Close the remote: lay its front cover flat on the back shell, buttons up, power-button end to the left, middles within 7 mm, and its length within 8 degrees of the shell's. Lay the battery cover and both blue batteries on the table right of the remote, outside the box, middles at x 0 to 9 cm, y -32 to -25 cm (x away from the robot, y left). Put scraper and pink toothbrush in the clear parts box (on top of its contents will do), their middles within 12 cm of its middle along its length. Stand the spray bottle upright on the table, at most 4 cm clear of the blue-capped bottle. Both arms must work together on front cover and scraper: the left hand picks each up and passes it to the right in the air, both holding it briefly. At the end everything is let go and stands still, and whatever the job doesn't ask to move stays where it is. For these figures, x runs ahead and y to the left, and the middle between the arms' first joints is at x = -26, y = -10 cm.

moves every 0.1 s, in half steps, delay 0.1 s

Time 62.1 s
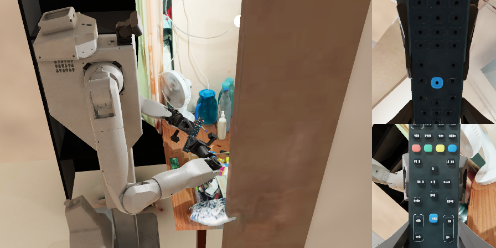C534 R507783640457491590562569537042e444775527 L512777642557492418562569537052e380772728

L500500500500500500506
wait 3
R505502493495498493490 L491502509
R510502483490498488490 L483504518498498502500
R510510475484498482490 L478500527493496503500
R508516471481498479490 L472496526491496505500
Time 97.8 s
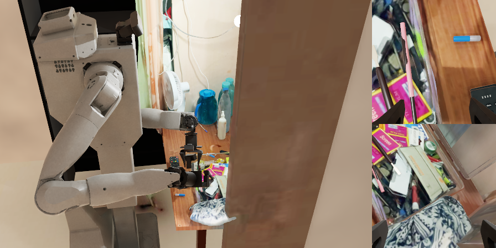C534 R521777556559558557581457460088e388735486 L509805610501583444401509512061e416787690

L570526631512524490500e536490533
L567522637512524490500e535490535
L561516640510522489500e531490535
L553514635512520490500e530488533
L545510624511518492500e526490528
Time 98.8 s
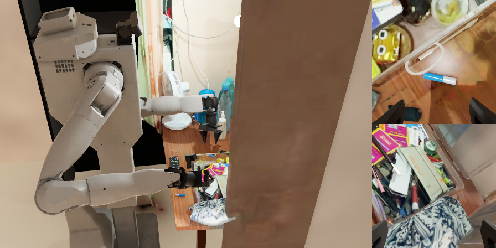C534 R521777556559558557581457460088e388735486 L533811663498590456412520544061e429783702

hold
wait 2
L500510498499502504500e506498501
L504532488498502514500e522494503
L505554480499502522500e538490503
L507564483502500527500e546486507
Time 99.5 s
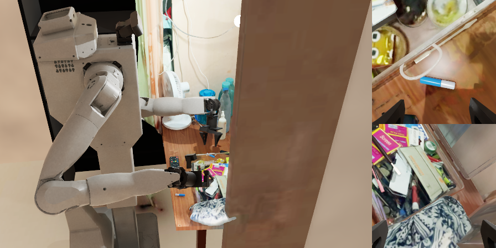C534 R521777556559558557581457460088e388735486 L533816662492590456412514545061e431782702

L507558493503498525500e546486507
L508538503504498517500e533488507
L505514507501498506500e515494506
L503498505
hold
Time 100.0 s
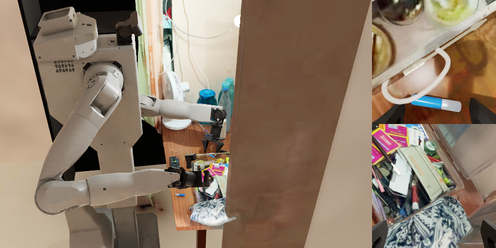C534 R521777556559558557581457460088e388735486 L533826659479588457411500545061e438780703

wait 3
L502506500e501498504
L502520498e505496511
L502524500e505496511
L499514504e503498507
L499504504
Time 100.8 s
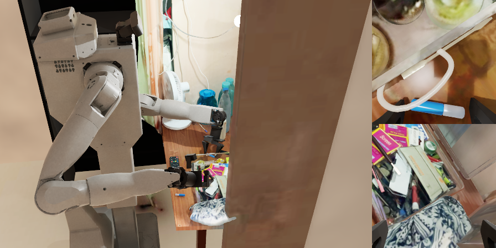C534 R521777556559558557581457460088e388735486 L533829659479588457411501545061e439779704

hold
hold
hold
L502500500500500500460
L502500500500500500460
L500500500502500500460
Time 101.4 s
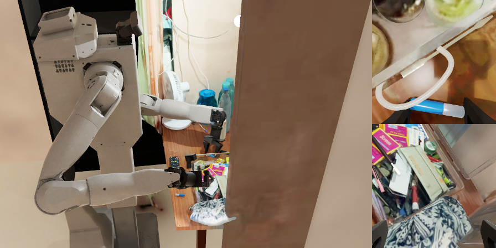C534 R521777556559558557581457460088e388735486 L533829659479588457411501545049e438779704

L500500500500500500460
L500500500500500500460
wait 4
L496492501501494494490
L492486503502488488490
L483478504503482482490e450500551
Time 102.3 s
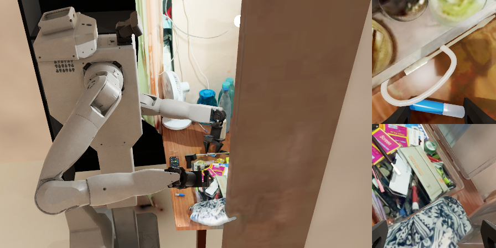C534 R521777556559558557581457460088e388735486 L534827659483589457410503543049e437779706

L473482506505480480490e439498562
L468476514507478479490
L470470510505476479490
L463472489499480492490
L458472472493484503490e466502511
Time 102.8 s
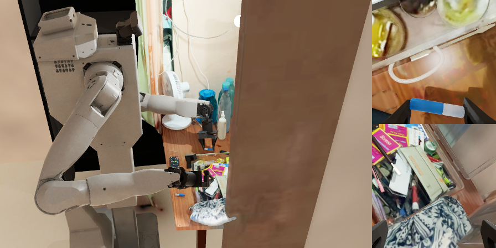C534 R521777556559558557581457460088e388735486 L530820661508591460405519524049e423780715

L459470460489488519490e493498507
L462468458488492527490
L468468455488492531490
L468468443486494530490e526496500
L461472434484494530490e525492510
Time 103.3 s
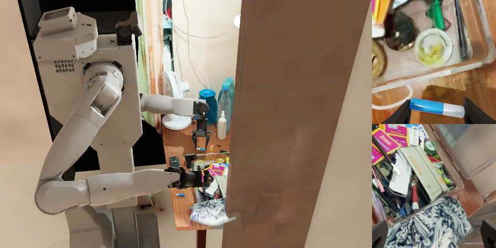C534 R521777556559558557581457460088e388735486 L519813651494587452401500513049e421781714

L460478444486494528490
L466484457490492525490
L460490444488492525490e505498505
L452496428487494522490e501496508
L452502439491494519490
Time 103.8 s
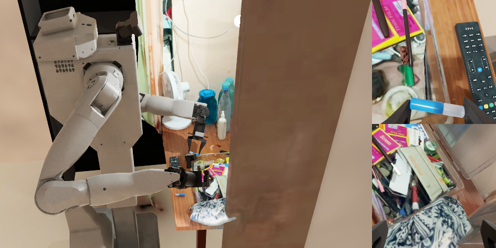C534 R521777556559558557581457460088e388735486 L508808635476577440403477509049e424780713

L466502453494490513490
L462504442492490511490e483506491
L452510426490492511490e479506489
L453514435493494509490
L468518441496490501490
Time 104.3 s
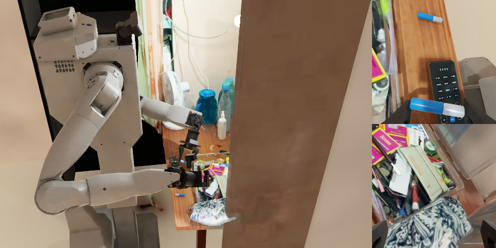C534 R521777556559558557581457460088e388735486 L498810621472570434406467504049e420782711

L467520433496490497490
L466522424495492493490
L468524425495492491490
L480528428496490483490
L488528430497490479490
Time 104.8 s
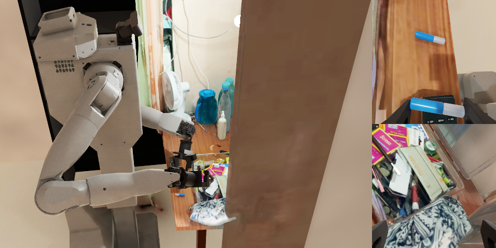C534 R521777556559558557581457460088e388735486 L493817606484571431404474495049e411785702

L487516452498494488490
L492514458498496488490
L503520462499494482490e468506457
L505520464501494482490e468504457
L494516459497496490490
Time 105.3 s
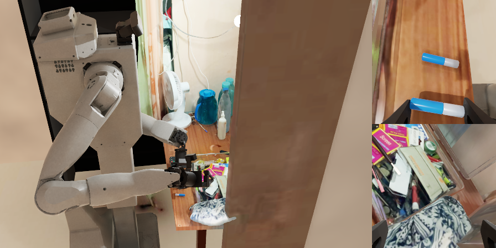C534 R521777556559558557581457460088e388735486 L494822597501573431401491488049e403787694

L495514467497498492490
L501512480499498492490
L504512486501498492490
L502506488
L496506485
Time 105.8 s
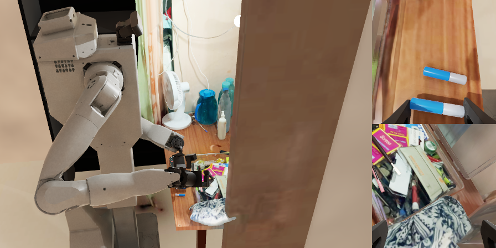C534 R521777556559558557581457460088e388735486 L494826592508572431401498486049e399787689

L498508488498500498490
L499508490
L497508492
L497508493
L497504493498500500514
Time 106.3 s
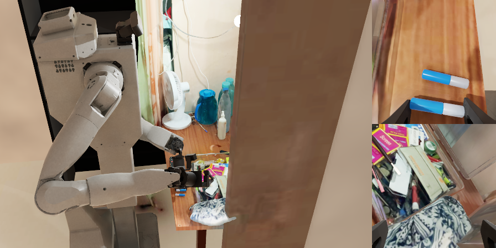C534 R521777556559558557581457460088e388735486 L494828591509572431401500486049e399787688

L497502493498500500513
L497500493500498500512
L497500495
L497498493
L497500495
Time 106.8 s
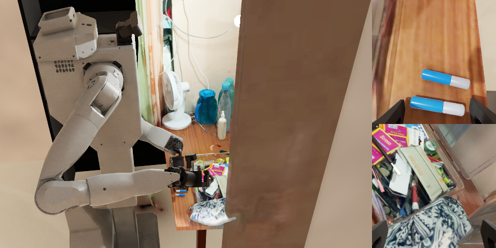C534 R521777556559558557581457460088e388735486 L494828590510572431401500486061e398787688

L499498496
hold
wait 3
L499486504496500497500
L499474508495502495500
L500462512495502495500
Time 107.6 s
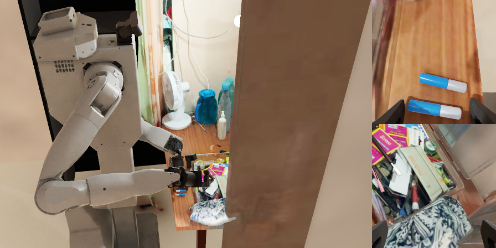C534 R521777556559558557581457460088e388735486 L494826589510571430401501486061e398787687

L505458519497500495500
L507458521
L505458519496500497500
L506464517
L510470518
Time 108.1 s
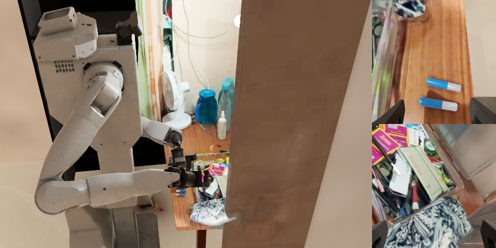C534 R521777556559558557581457460088e388735486 L495816592512567427401503486061e397787690

L505486511
L503496507
L503500507
L503500507
L503500505
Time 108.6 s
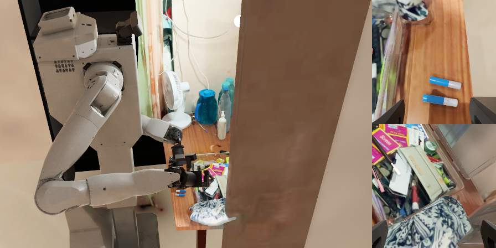C534 R521777556559558557581457460088e388735486 L495813593512567427401503486061e397787691

hold
hold
L509500505500500498500e504500499
L536498519503502492500e517502492
L573492539506506485500e537504485
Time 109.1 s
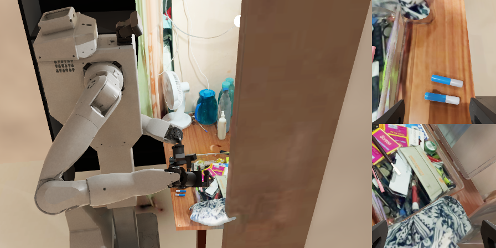C534 R521777556559558557581457460088e388735486 L496813594512568427401504487061e399787691

L611488560511510477500e556504476
L631480573514512474500e571504468
L637478588520514475500e580500463
L632480606525518477500e586498462
L624480619529518482500e589492460
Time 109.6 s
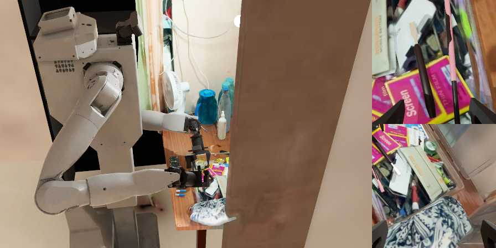C534 R521777556559558557581457460088e388735486 L524812616518575436403524501061e413787686

L613482629530516486500e589488460
L595484629531516492500e584486462
L573490624532514501500e578482465
L555490611530512504500e569482468
L539490591524510503500e557484472
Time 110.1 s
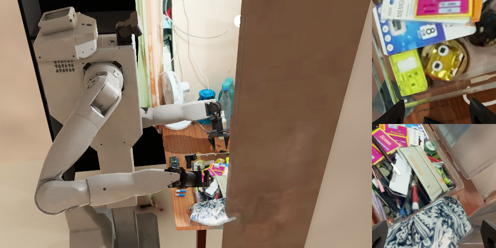C534 R521777556559558557581457460088e388735486 L547810653515590460406526523061e432784679

L527492565518508505500e542486478
L514494532510506503500e527490484
L505498505e510496489
L501500492
L499502494
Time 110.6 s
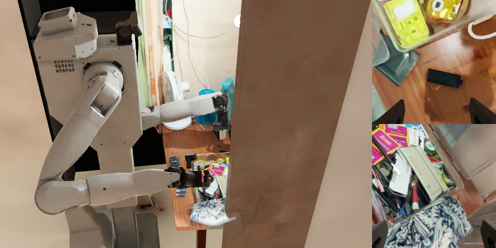C534 R521777556559558557581457460088e388735486 L552808666511595470407521529061e441782675

L499502494
L499502494
L499502494
L499502496
hold
hold
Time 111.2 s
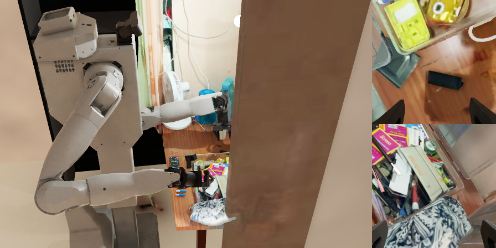C534 R521777556559558557581457460088e388735486 L552808665511595470407521530061e441782675

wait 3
L504510503499500504500
L505520507499500506500
L506532511501500510500e517494553
L510532512500500512500e523492568
L512542528504500513500
L513548538506498515500
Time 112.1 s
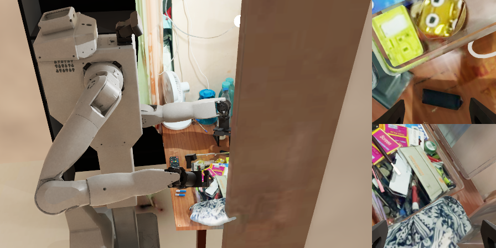C534 R521777556559558557581457460088e388735486 L551815661503594467406514532061e443781680

L508528517503500510500e521488539
L506520501501502508520e518490541
L508520511503500507520
L508518525503496507510
L505516511501498506500
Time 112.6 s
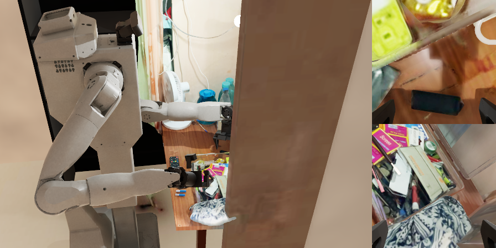C534 R521777556559558557581457460088e388735486 L552824665493595469406503533080e448778687

L502514500e511490534
L504512501501500504500e512490540
L504510515
L506510525
L504508513
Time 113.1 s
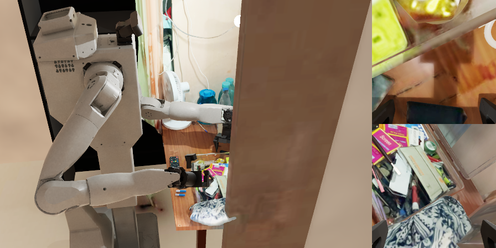C534 R521777556559558557581457460088e388735486 L552828664489595470406500533080e450777691

L503508507e503494533
L503508505e504492539
L504506515
L505504519
L502502512502498498460
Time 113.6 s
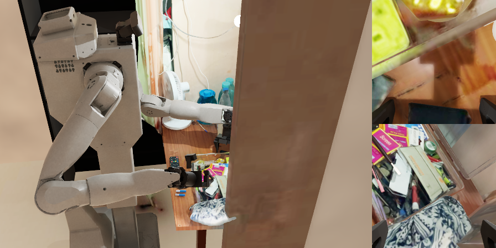C534 R521777556559558557581457460088e388735486 L553830664489595469406500533080e451776696

L502502512502498498460e501496520
L500502512502498500460e501496520
L500502514502498500460
L501502508500498500460
L499502504500500500460
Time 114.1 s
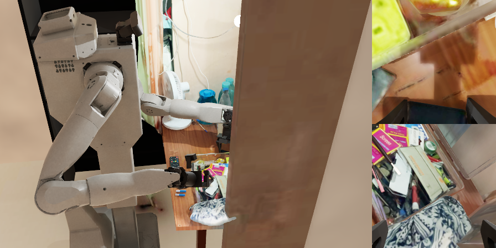C534 R521777556559558557581457460088e388735486 L553830665491595470405501533055e451776698

hold
hold
hold
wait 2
L501486506499500494490
L505470511496500487490
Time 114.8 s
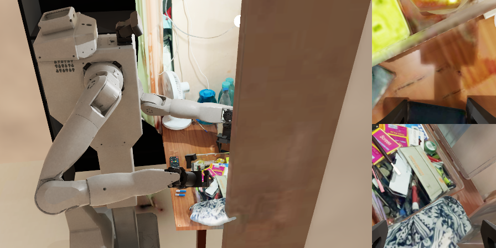C534 R521777556559558557581457460088e388735486 L553830665491595470405501533055e451776699

L501458504494498485490
L500450498494498483490e476500541
L493450479498498486490e476500541
L483452477502498488490
L477462462505494493490
